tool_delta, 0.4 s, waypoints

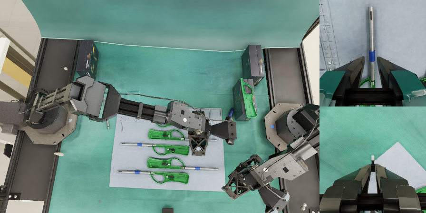R 256 828 37, 0 100 1, -73 1 -69, 5. L 139 860 180, 14 99 0, -5 1 -100, 19. Camera 890, 0 94 33, 100 0 0

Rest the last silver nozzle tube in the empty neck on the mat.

R429502490498499568495 L409480444493504542510
